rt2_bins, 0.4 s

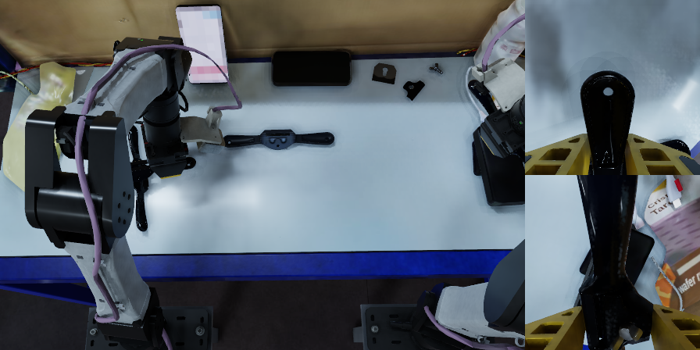R 290 -357 133, 18 -16 -97, 45 -87 22, 41. L 282 206 37, -29 12 -95, -93 -28 25, 22. Camera -17 8 838, 33 3 -94, -1 -100 -4

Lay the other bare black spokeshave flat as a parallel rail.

0 128 128 128 128 128 128 255 107 43 131 117 106 107 255
